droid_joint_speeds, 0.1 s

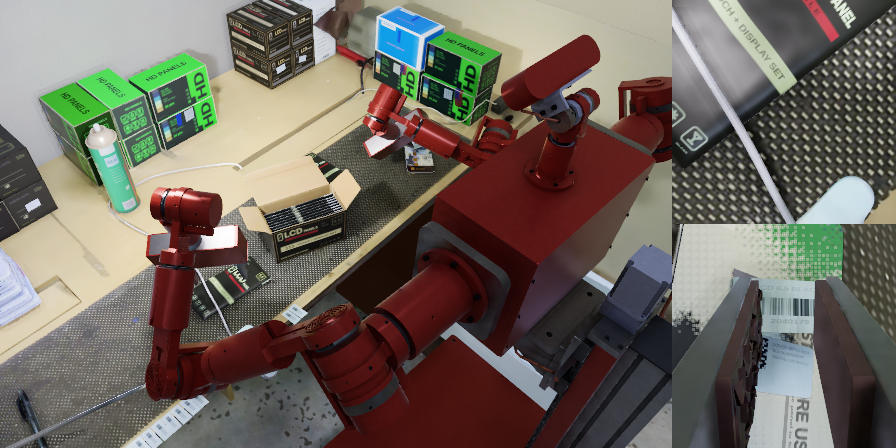R joints 157 -107 -112 -43 -38 114 32, 514 -326 36, 19 -73 -66, -47 -65 59, 14. L joints -131 -64 118 -116 -58 116 -15, 431 344 95, 15 -26 -95, -63 -77 11, 94. Camera -249 627 977, 52 -45 -72, -66 -75 0

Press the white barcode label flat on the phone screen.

[0.11, -0.07, 0.05, 0.21, 0.02, -0.05, 0.10, 0.85, 0.04, -0.01, 0.00, 0.13, -0.04, -0.19, 0.50, 0.00]
